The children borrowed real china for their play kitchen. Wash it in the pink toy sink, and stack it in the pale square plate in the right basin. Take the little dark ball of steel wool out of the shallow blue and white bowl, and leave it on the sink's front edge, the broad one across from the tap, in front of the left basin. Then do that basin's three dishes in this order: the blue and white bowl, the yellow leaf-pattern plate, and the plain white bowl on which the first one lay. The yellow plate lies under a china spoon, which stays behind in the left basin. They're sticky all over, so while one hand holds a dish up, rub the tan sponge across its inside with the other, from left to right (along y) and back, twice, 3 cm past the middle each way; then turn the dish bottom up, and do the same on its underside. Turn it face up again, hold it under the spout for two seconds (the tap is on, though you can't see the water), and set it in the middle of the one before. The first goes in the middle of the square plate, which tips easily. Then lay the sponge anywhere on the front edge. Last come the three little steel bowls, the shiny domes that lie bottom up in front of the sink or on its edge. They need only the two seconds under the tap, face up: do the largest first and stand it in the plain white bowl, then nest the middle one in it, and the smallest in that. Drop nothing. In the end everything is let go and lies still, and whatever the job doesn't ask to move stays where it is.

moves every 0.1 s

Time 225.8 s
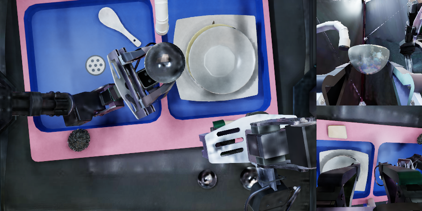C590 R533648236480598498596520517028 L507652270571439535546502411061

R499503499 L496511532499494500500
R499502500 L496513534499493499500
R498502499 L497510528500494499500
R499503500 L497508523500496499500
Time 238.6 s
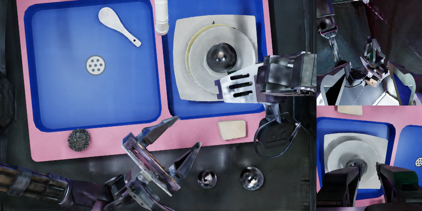C590 R542667257480598498596520517021 L520665235576490565435475572063

R490482479 L516515486494500509500
R488478477 L518516485493500510500
R486474472 L520518483492501512500
R489482478 L516513485494501508500
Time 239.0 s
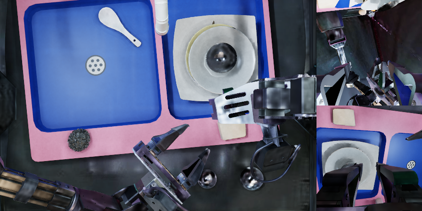C590 R539660250480598498596520517021 L525669232576503565438473574063

R490481478500499499506 L517513484494502508500
R488478476500500499506 L519516482492503510500
R487475472 L521517480491504511500
R489479476 L525521477489506513500
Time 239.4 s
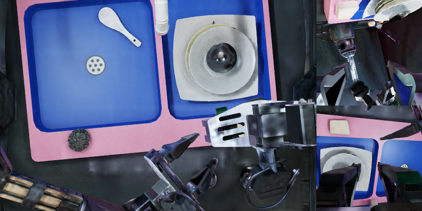C590 R535652240480598498597520517026 L531674225577521561445472579063

R491484481 L529523476488508514500
R494491489 L522517484491506510500
R497495493 L524515486490506509500
R498499497 L528518484489508510500
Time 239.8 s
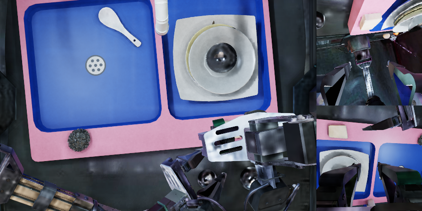C590 R533649237481598498596519518026 L537679218577536552455473585063

R498500498 L524514488491507507500
R499499498 L525515487490508506500
L528517481489511506500
L525513485491510504500
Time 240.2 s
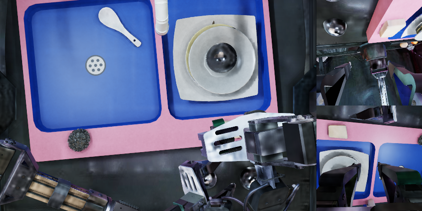C590 R533648237481598498597519518026 L545686210578551536471480593063

L526513485490510503500
R499500498 L529516481489512503500
L526513484491511502500
L527512486491510499500
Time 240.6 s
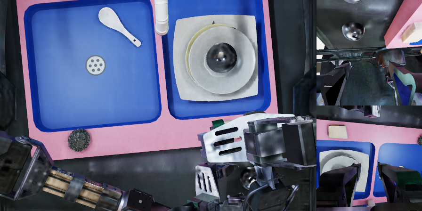C590 R533649236481598498597519517026 L552691204579557521484487598063

L527512486491510498500
L526511485492510497500
L521507491493507498500
L517506496495504497500
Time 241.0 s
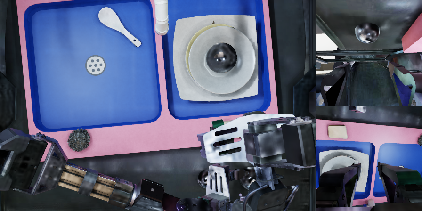C590 R533649236481598498597519517026 L559697198581558506496495600063

L514506500496501497500
L512507501498500498500
L512504502
L511503503498500498500
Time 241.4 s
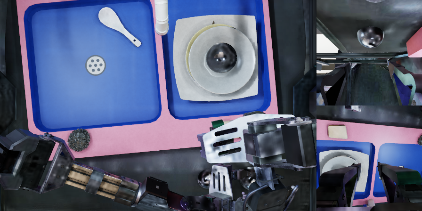C590 R533649236481598498597519517026 L561701197581558504497497600063

L510502504498500497500
L510503505498500497500
L510503504
L510500504
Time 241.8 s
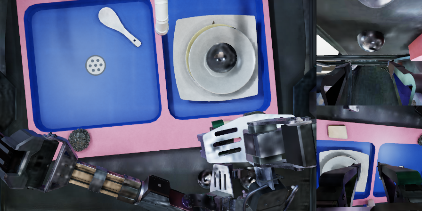C590 R533649236481598498597519517026 L562704197581558504498497600063

L508497504
L507496504
L507494505
L507493505
L507493504
L507495504
L507494504
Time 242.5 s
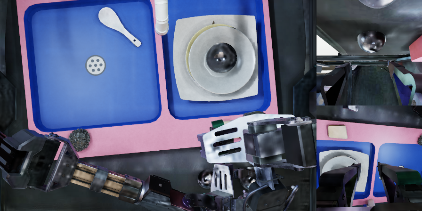C590 R533649236481598498597519517026 L562704197582558504498497600063

L506494504
L507494505
L507495505
L506494504
L506494504
L506496505
L506495506
L506494504
L506495504
L511501507
L517507510
L520515511
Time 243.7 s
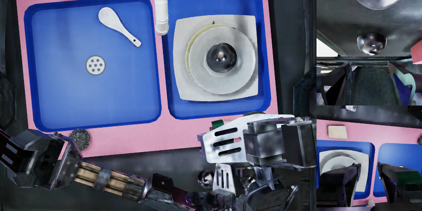C590 R533649236481598498597519517026 L564707197582558503498497600063

L519518510
L515516509
L511512506
L509502503
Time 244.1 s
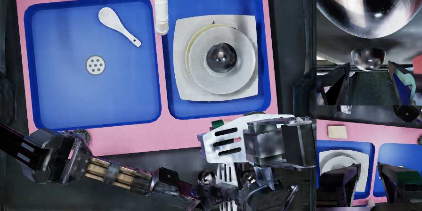C590 R533649236481598498597519517026 L567714199581558504497497600063

L508497503
L507493503
L507494504
L507494505499500498494
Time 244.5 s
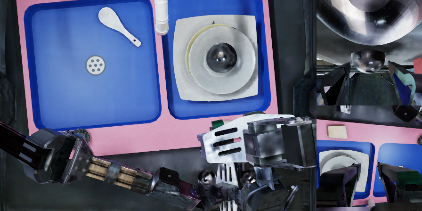C590 R533649236481598498597519517026 L567715199581558504498497600062

L506494504499500498494
L506494506499500498488
L507493506499500497488
L506494506499499498488
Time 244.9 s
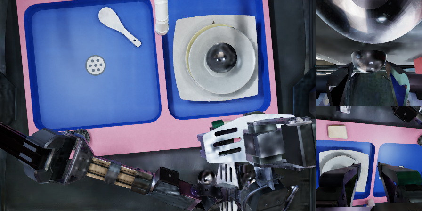C590 R533649236481598498597519517026 L568715198581558503498497600053

L506495505499499498494
L506488505499499498494
L506480505499500498494
L501467504499500497504
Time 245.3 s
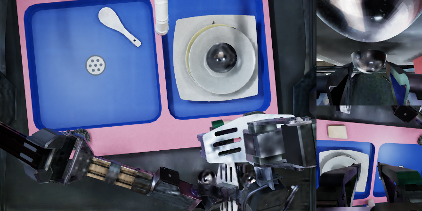C590 R533649236481598498597519517026 L567715199581559504498496600053

L497454505498499496500
L496447504498499495500
L492446510498495491500
L486451518498491488500
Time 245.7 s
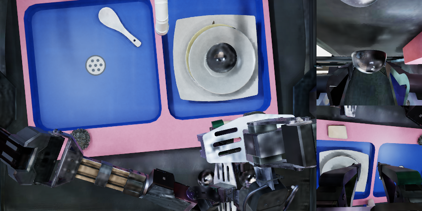C590 R533649236481598498597519517026 L564705203582556508492497600053

L488461512500494489500
L486463512502496487500
L482466517502495484500
L484467517503496485500
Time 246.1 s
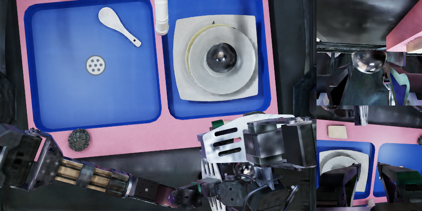C590 R533649236481598498597519517026 L558697210588544518481499598053

L484466519505498485500
L481466521505498485500
L479467523505498484500
L479465524505499484500
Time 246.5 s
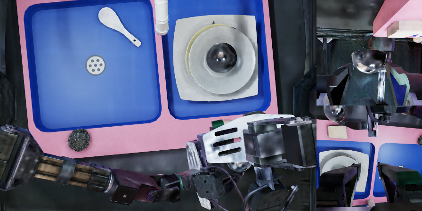C590 R533649236481598498597519517026 L550689217593528523477498597053

L477468527506499484500
L478469528506498484500
L478470531506497484500
L478471533505497483500
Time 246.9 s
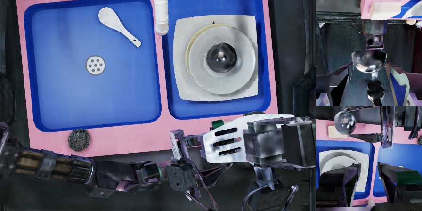C590 R533649236481598498597519517026 L543682223596512525475496597053

L477473534505496484500
L477472533504496484500
L476472533504496484500
L476474533504496484500
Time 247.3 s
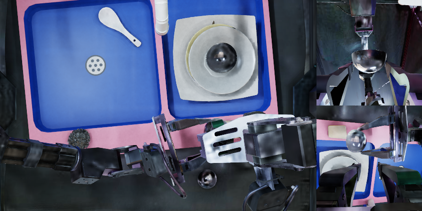C590 R533649236481598498597519517026 L533673234595490529470496595053

L476476533504497485500
L476476533504497484500
L476477533504496485500
L476478533504496485500
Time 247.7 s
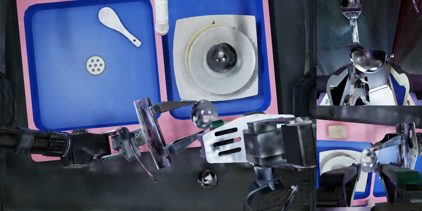C590 R533649236481598498597519517026 L526666243591473531467496594053

L475479533504496485500
L475478532504496485500
L477481530503496486500
L480484526503497488500
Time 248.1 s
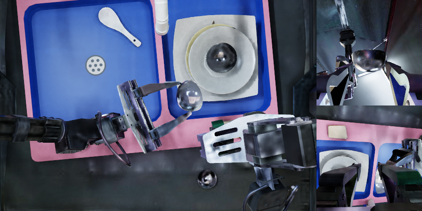C590 R533649236481598498597519517026 L517658253582454533462498592053

L483488522502498491500
L486491518502498493500
L488493516501498494500
L491495514501498495500
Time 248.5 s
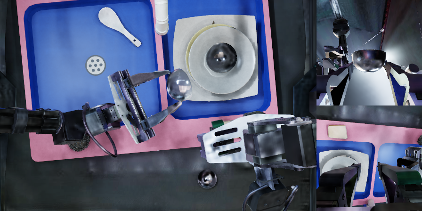C590 R533649236481598498597519517026 L512654257577445532460498592053

L494497512500499497500
L494497511500499497500
L494498512500498497500
L494498511500498497500
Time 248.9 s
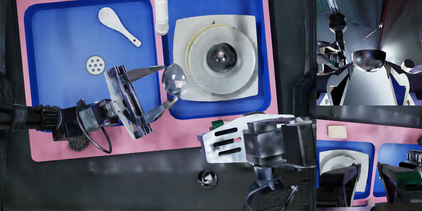C590 R533649236481598498597519517026 L510652259574442532459499591053

L494498512
L496500510500499499500
L498501508517486506500
L499503507534473514500
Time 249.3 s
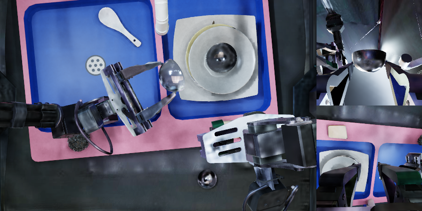C590 R533649236481598498597519517026 L509651261573440532450485585053

L500503506543466518500
L500504504544466519500
L501505504544465519500
L501505504544465519500
